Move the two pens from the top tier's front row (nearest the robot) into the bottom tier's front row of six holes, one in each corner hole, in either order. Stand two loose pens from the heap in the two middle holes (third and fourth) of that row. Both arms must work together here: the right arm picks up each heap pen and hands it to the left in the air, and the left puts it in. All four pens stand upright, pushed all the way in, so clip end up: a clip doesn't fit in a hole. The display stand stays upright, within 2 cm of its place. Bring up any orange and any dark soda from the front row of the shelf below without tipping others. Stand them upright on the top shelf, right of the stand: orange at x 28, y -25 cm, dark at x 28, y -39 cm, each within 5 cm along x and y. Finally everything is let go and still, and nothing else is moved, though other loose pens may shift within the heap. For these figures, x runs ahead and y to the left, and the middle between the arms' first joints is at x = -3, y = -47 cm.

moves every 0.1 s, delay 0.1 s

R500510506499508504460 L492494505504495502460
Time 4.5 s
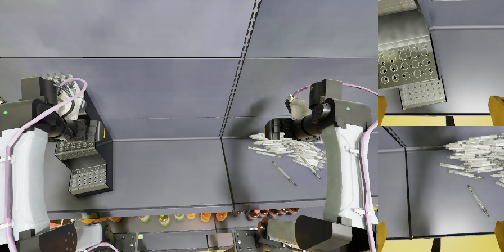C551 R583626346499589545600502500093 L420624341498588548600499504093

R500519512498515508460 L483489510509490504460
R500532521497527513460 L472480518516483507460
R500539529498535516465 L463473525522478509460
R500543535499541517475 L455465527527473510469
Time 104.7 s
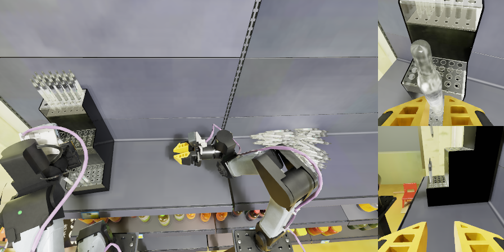C551 R490654341400501494494502600020 L411623328469543585594499535010

L518562495502510503492
L512562500503509503492
L509552504505508504492
L507543506506507504492
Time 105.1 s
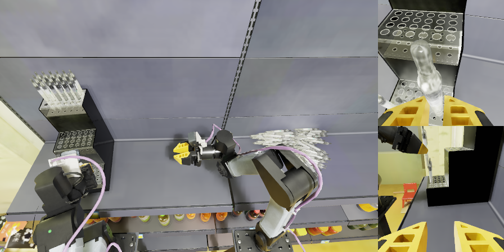C551 R490654341400501494494502600020 L415650325475547585596499529010

L505526506507506504492
L505515505507505504492
L504501504507505504492
L504494504506505504492
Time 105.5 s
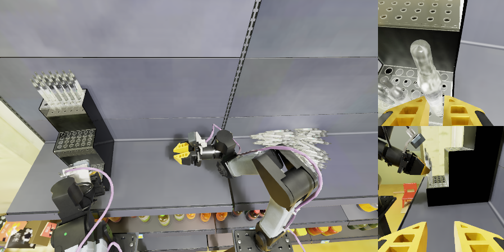C551 R490654341400501494494502600020 L416664326476546585596500527010

L504490503505504504492
L505491503504504503492
L505493502503504503492
L504493501503504503492
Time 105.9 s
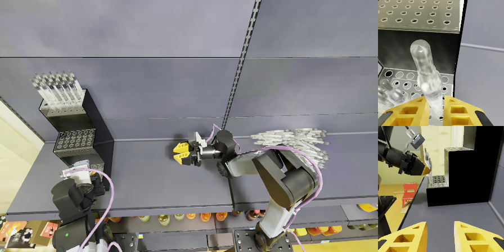C551 R490654341400501494494502600020 L415663326476544587596500527010

L504494501503503502492
L504496501502503501492
L503499501
hold
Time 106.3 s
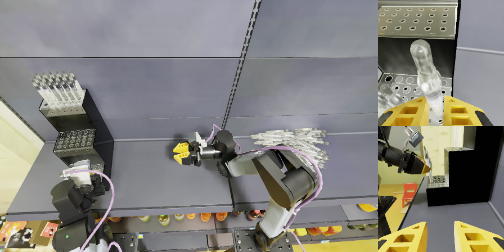C551 R490653341400501494494502600020 L416661326477541588597501524010

hold
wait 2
L500503499498500501492
L500506499496501502492
L500508498495501502492
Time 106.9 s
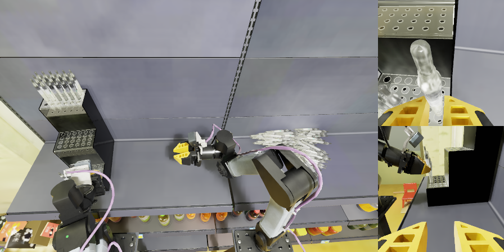C551 R490653341400501494494502600020 L416662327478541589597502523010

L500510499494501501492
L500512499493500499492
L500514499493500498492
L500514499493500498492
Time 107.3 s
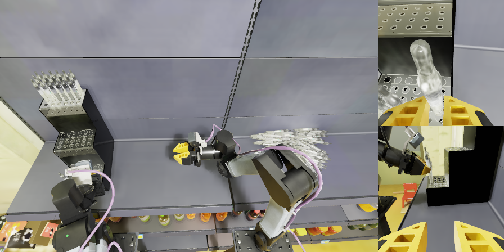C551 R490653341400501494494502600020 L416662327478543588597504522010

L499514499494500498492
L499516499494500498492
L499516499495500498492
L499515500497499498492
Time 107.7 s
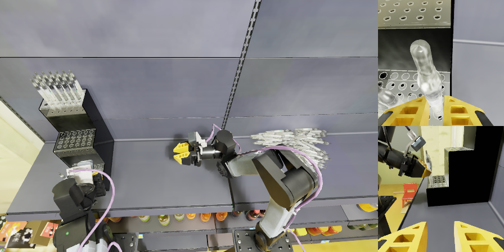C551 R490653341400501494494502600020 L417665327480546587598504521010

L499513500498499498492
L498515499497499497492
L500500500500500500492
hold
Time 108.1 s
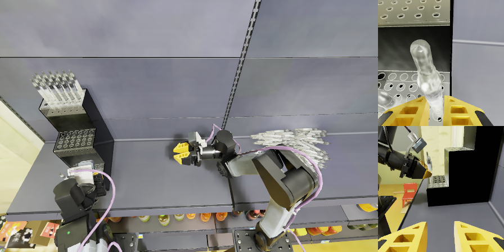C551 R490653341400501494494502600020 L416666327480544587598504521010

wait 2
L498496499
L497492498500499499492
L497488497
L498485497500499498492
L500486498
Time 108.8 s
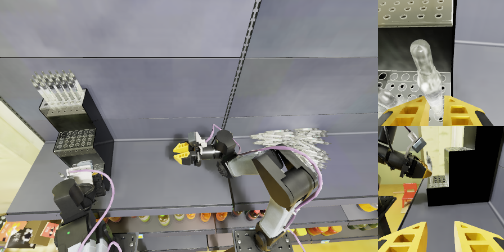C551 R490653341400501494494502600020 L416665327479544588598503521010

L501491498
L501497498498500498492
L501498498497500498492
L501498498497500498492
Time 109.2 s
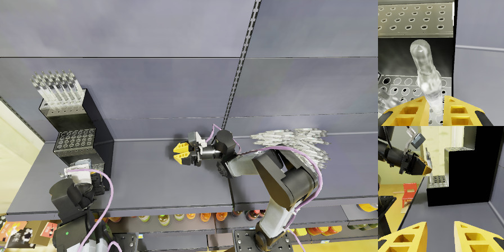C551 R490653341400501494494502600020 L416663327479542588598503521010

L501498498498500498492
L501498498
L500499498
hold
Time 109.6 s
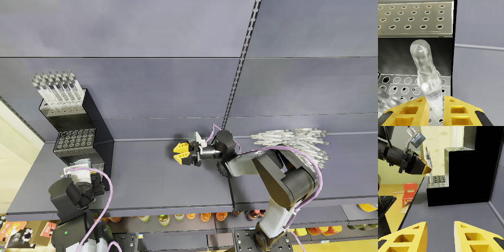C551 R490653341400501494494502600020 L416662327480544588598503521010

hold
hold
hold
hold
